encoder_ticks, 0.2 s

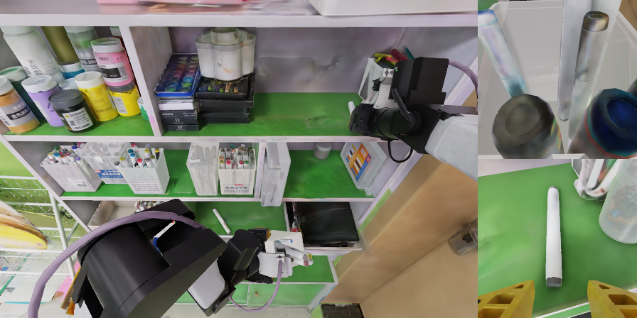R joints -6 100 87 -18 8 4, 518 -312 309, 83 -20 -51, -24 -97 0, 37. L joints -43 130 43 54 6 53, 332 -81 -2, 55 -63 -54, -76 -12 -64, 76. Camera 61 3 605, 73 1 -68, 1 -100 0
1983,3183,3035,1840,2134,2096,37,1564,3529,2534,2664,2112,2647,76

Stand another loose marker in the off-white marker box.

1984,3200,3039,1850,2133,2096,38,1564,3529,2534,2664,2112,2647,34
